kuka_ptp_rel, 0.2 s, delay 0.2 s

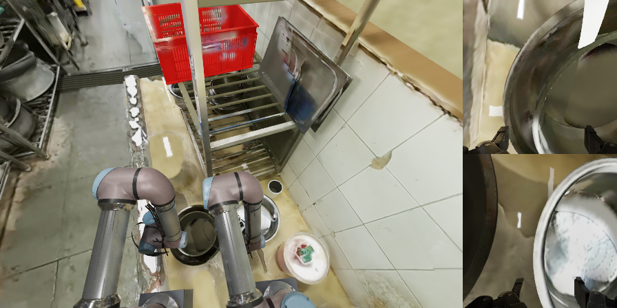R joints 99 -4 121 -212 -108 168, 345 -113 150, 11 -29 -95, 34 -89 31, 62. L joints 87 -11 122 -187 -105 153, 310 267 158, -26 -24 -93, 46 -88 10, 88. Camera 133 -9 1432, 53 -8 -85, -8 -100 4

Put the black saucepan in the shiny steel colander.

R: GRIP(62.3)
L: PTP_REL {A1 0.00, A2 0.02, A3 0.01, A4 -0.05, A5 0.00, A6 0.00}
L: GRIP(83.6)
